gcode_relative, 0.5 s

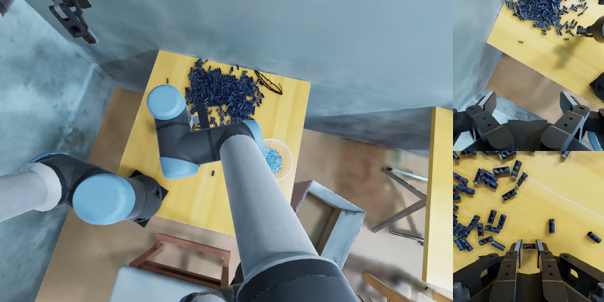R 255 199 26, -1 0 -100, -70 -71 0, 17. L 311 430 340, 0 2 -100, -66 -75 -1, 85. Camera 167 -12 719, 17 12 -98, 54 -84 -1

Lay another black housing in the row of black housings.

T1 G91 G1 X-52.8 Y-11.2 Z8.0 A-0.1 B-0.1 C-42.1 S0.0
